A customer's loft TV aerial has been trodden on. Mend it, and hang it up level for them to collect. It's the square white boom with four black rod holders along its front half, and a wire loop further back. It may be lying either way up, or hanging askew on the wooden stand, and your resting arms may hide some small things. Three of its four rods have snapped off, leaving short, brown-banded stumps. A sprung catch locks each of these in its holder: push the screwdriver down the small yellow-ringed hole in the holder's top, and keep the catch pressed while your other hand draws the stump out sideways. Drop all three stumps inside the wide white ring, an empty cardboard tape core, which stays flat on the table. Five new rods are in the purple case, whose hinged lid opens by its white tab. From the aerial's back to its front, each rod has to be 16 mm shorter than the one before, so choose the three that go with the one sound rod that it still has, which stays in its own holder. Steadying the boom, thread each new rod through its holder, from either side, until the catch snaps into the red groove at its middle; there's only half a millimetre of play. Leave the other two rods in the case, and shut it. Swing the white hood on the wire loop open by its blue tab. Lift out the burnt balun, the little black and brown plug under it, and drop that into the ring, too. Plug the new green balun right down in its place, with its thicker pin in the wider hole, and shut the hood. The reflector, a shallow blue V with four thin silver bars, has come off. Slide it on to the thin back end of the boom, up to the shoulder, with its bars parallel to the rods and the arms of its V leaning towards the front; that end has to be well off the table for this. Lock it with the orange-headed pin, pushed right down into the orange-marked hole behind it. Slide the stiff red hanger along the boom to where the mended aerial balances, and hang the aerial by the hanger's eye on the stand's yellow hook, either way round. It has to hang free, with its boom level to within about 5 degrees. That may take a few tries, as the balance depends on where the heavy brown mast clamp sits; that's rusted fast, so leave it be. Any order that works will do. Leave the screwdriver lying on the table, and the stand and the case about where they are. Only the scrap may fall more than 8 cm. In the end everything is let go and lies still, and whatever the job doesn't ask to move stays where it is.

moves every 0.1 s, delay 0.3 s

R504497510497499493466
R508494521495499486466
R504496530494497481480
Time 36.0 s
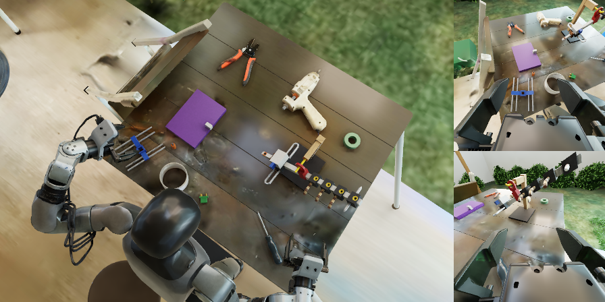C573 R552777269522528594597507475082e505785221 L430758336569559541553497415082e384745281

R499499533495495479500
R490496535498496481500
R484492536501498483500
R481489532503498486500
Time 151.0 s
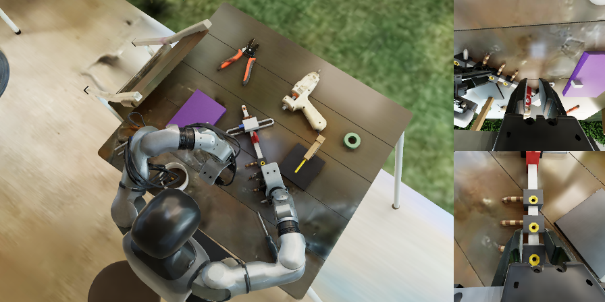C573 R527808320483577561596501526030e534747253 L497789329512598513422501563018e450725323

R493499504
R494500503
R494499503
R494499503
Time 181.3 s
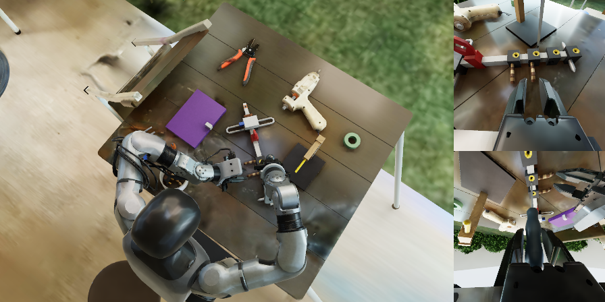C573 R526770324499581559400501497027e532732255 L512803321581558512515500401020e437754330

L512494505501495496500
L510494505501495497500
L507493504501497497500
L505492504500498497500
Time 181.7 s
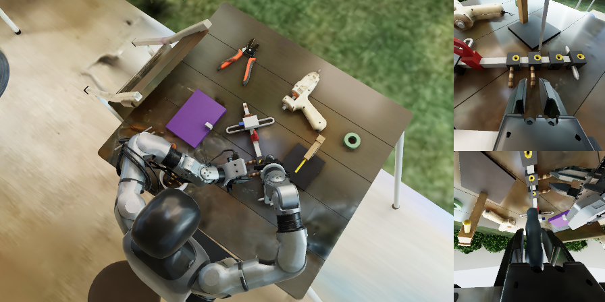C573 R526770324499581559400501497027e532732255 L515804321581557516519500402020e440755330

L504492503500499497500
L504492503500499497500
L504492503
L504492503
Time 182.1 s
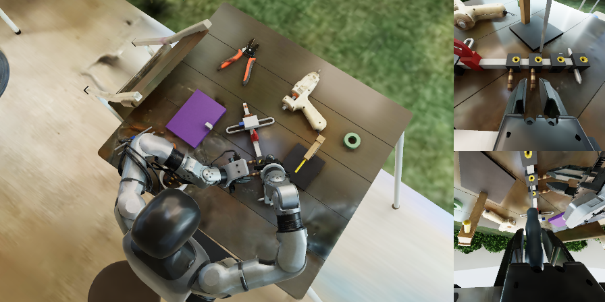C573 R526770324499581559400501497027e532732255 L516804321580557518522500402020e441756330

L504492503
L504492503
L504492503
L503493503
L502495502
L501497501
L501498501
L501498500
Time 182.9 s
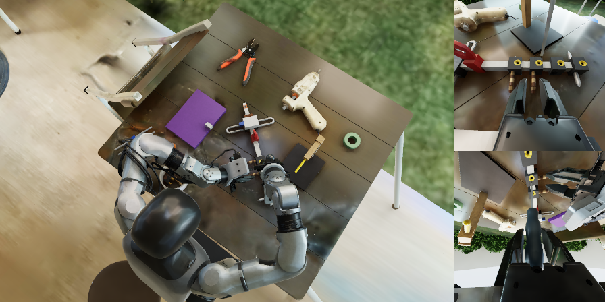C573 R526770324499581559400501497027e532732255 L517803322581555519523500403020e441757330

L501498500
L501498501
L501498500
hold
L501498501
L501498500
L501498500
L501498501
R499502501 L506503500501500498500
R499504501 L510507500501500497500
R499505501 L510511501501500497500
R499505501 L506511502
R500504501 L503508501
R500504501 L501504501
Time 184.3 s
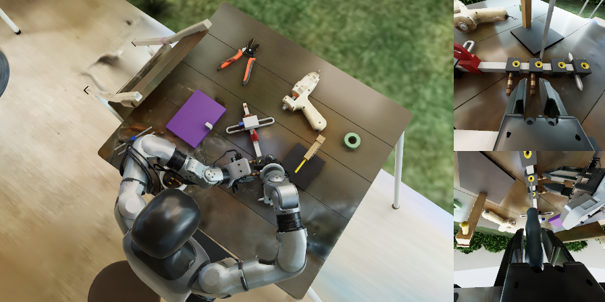C573 R526771324499581559400501497027e532732255 L519804322582554519524499403020e443758329

R500506501
R499507500
R500507500
R500507500 L500501498501501499480
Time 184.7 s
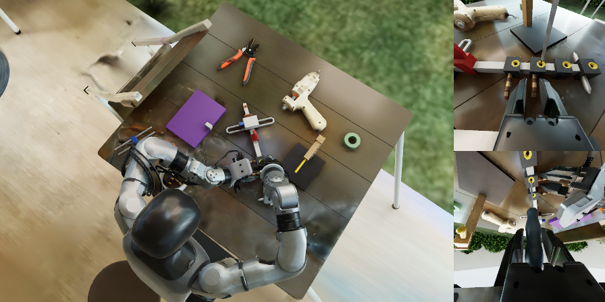C573 R526773324499581559400501498027e533733255 L520806323583553520524499403020e444760328

R501507501 L500500498501501499480
R500504501 L500500499501500500493
L500500499500500500494
L500500499500500500494
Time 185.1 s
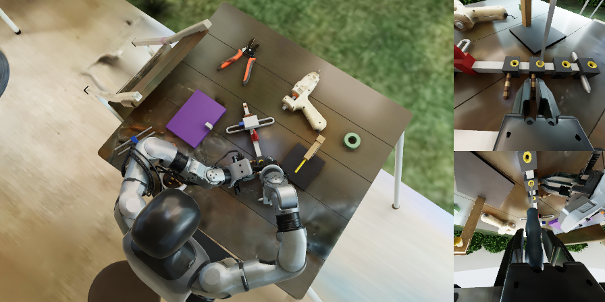C573 R526776324499581559400501498027e533735255 L520807322583552519523499403008e444760328

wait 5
R500504500
R500509499
R500511497498500500490
R499512495496500501490
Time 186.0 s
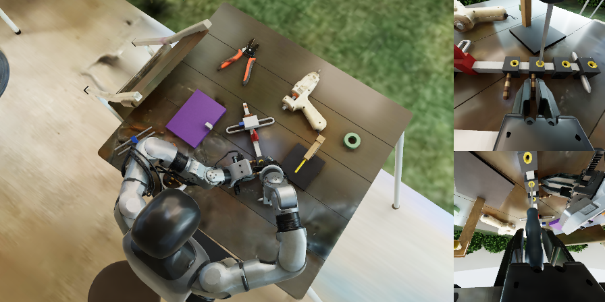C573 R526777324499581559400501498027e533735255 L520807322583552520523500403007e444760328

R500511495496500501490
R499510495496500501490
R500510495496500500490 L494500499
R500510495496500500490 L489500497
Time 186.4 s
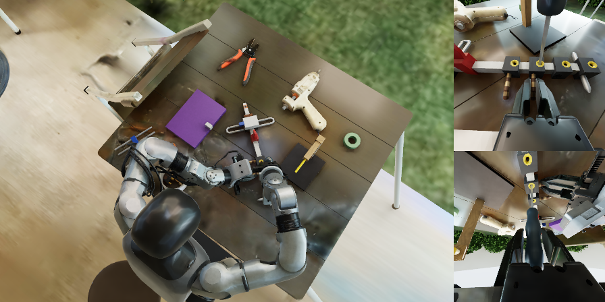C573 R525778324499581559400501498027e533736255 L520807322583552520524500403007e443760328

R499510495496500501490 L485500496
R499510495496500501490 L485500496
R499510495496500501490 L484500495
R500510495496500501490 L484500495
R500502497498500500490 L490499496
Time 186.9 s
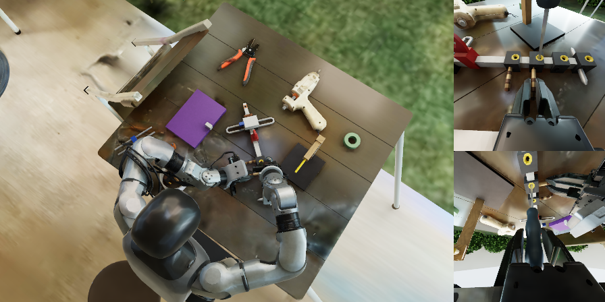C573 R525778324499581559400501498027e533736255 L516807321583552520523499403007e441760329

R500495498 L496500499
R499491499500500500490
R500494499 L499500502
R500492500 L499501502
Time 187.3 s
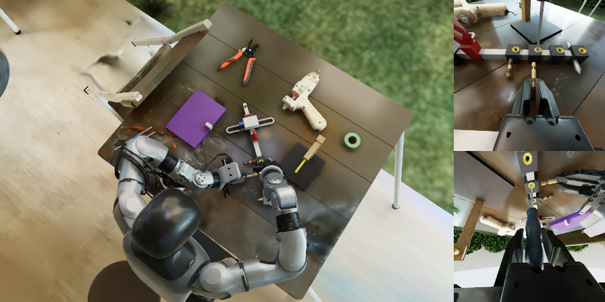C573 R525778324499581559400501498027e533736255 L512806320583552519523499403007e437760329

R501489500 L499501502
R501488499 L498501502
R501489499 L499501502
R501489499 L499501502
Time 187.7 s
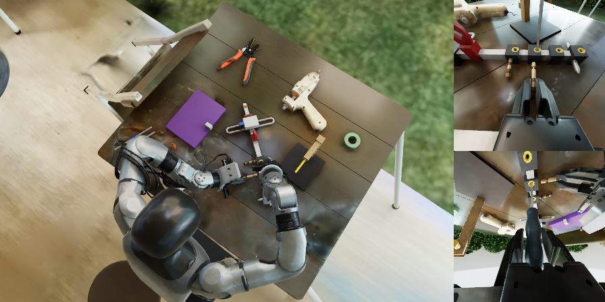C573 R525776324500581559400501497027e533735255 L512806320584552519523499403007e437760329

R501489499 L499501502
R501491499 L499501502
R501494499 L499501502
R501496500 L499501502
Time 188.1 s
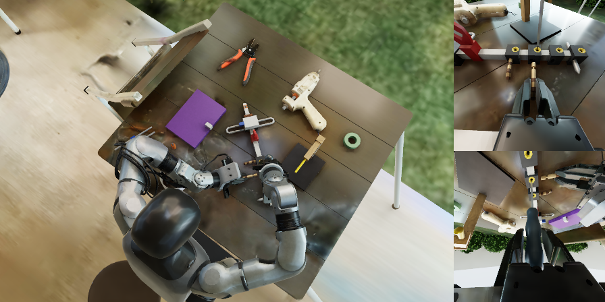C573 R525773324500581559400502497027e533733256 L512806320583552519523499403007e437760329

R501496500 L499501502
R501496500
R500497500
R500497499
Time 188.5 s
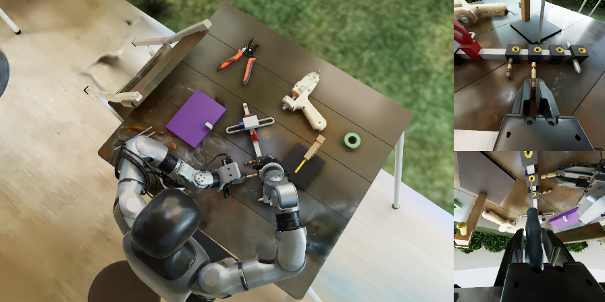C573 R526772324500581559400502498027e532732256 L512807320583552519523499403007e437760329

R500497500
R500497500
R500497500
R500497500
R500497500
R500497500
R500498500
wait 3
